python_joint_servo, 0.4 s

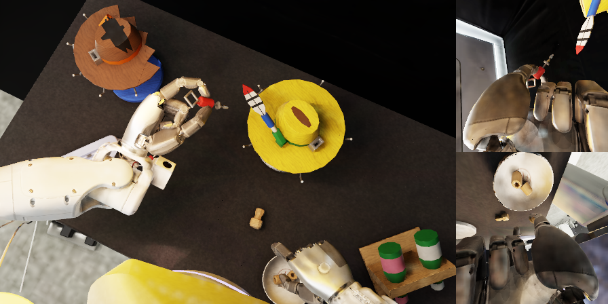R joints 96 -65 -46 125 -115 -11 -5, 255 -84 100, -13 34 -93, -80 -59 -10, 37, tips -45 -70 196, -42 -117 200, -22 -78 100, -2 -81 93, 16 -87 81. L joints 48 -72 10 121 -20 -56 38, 433 169 327, 55 -81 18, 83 55 -8, 12, tips -40 84 187, -39 110 193, -20 79 100, 0 81 94, 18 85 83. Camera 246 37 955, 20 10 -98, 45 -90 0
right.servo_j([1.681, -1.138, -0.794, 2.185, -2.010, -0.195, -0.095])
right.gripper.move(0.037)
right.move_thumb(-0.045, -0.070, 0.196)
right.move_index(-0.042, -0.117, 0.200)
right.move_middle(-0.022, -0.078, 0.100)
right.move_ring(-0.002, -0.081, 0.093)
right.move_little(0.016, -0.087, 0.081)
left.servo_j([0.830, -1.258, 0.182, 2.118, -0.354, -0.971, 0.669])
left.gripper.move(0.012)
left.move_thumb(-0.040, 0.084, 0.187)
left.move_index(-0.039, 0.110, 0.193)
left.move_middle(-0.020, 0.079, 0.100)
left.move_ring(0.000, 0.081, 0.094)
left.move_little(0.018, 0.085, 0.083)

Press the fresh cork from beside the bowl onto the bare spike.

right.servo_j([1.683, -0.712, -0.729, 1.880, -2.207, -0.240, 0.151])
right.gripper.move(0.045)
right.move_thumb(-0.046, -0.068, 0.197)
right.move_index(-0.044, -0.121, 0.200)
right.move_middle(-0.022, -0.078, 0.099)
left.gripper.move(0.000)
